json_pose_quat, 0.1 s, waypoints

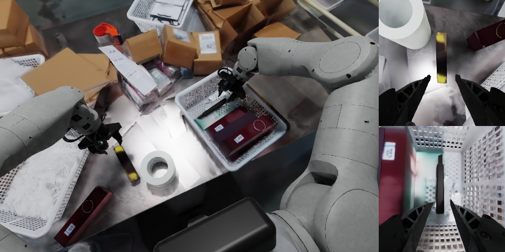R 467 -318 62, 4 29 -96, 97 21 10, 43. L 421 188 109, -21 -4 -98, -16 99 0, 59. Camera 117 6 808, 36 -16 -92, -41 -91 0
{"right": {"position": [0.467, -0.318, 0.062], "rotation": [0.075, -0.615, -0.775, -0.126], "gripper": 0.043}, "left": {"position": [0.421, 0.188, 0.109], "rotation": [0.105, 0.082, -0.991, 0.010], "gripper": 0.059}}

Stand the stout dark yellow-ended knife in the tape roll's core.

{"right": {"position": [0.466, -0.319, 0.062], "rotation": [0.077, -0.615, -0.775, -0.125], "gripper": 0.044}, "left": {"position": [0.421, 0.188, 0.086], "rotation": [0.101, 0.086, -0.991, 0.013], "gripper": 0.058}}
